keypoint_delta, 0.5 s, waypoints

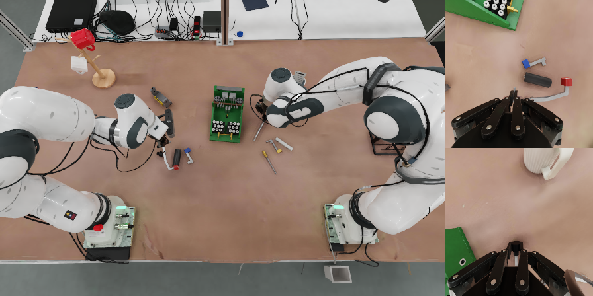R 214 1028 553, 3 100 6, 88 0 -47, 24. L -274 984 401, 15 99 -2, 17 -4 -98, 5. Camera 1054, -1 94 35, 100 1 0

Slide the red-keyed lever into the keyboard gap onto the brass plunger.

R472493450521500487479500510 L500500499499501506500500496
